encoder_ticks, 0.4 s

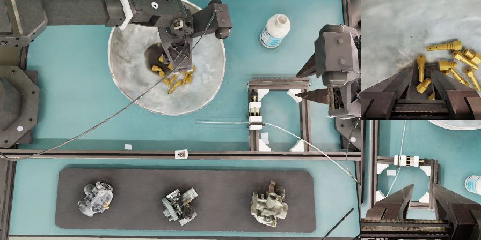R joints -7 -41 43 4 59 -8, 14 -218 211, 0 49 -87, 100 1 0, 27. L joints 19 30 0 -1 59 7, 147 28 25, 0 -2 -100, -98 -22 0, 25. Camera -164 11 793, 18 1 -98, 2 -100 0
1972,1578,2541,2096,2715,1960,27,2261,2386,2053,2036,2715,2124,25

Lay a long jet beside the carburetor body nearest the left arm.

1972,1578,2541,2096,2715,1960,25,2262,2400,2056,2033,2711,2126,25
